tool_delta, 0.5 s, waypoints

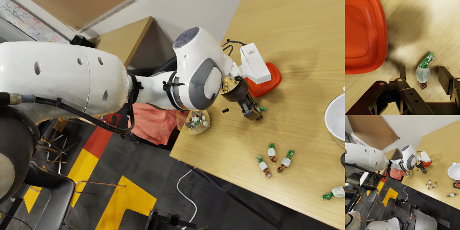R -187 590 442, 0 100 0, 11 0 -99, 50. Camera 604, -53 60 60, 74 67 0

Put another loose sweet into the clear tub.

R499501499500500501450
